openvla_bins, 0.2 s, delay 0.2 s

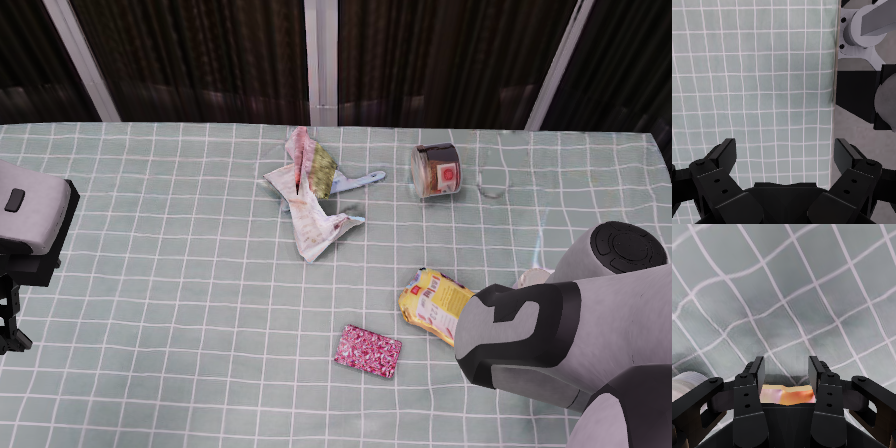R 270 186 863, 0 50 87, -52 74 -42, 40. L -308 79 645, -1 54 84, -7 84 -54, 85. Camera 887, 0 -50 -86

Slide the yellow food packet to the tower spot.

120 117 134 128 122 116 121 128 128 128 128 128 128 255
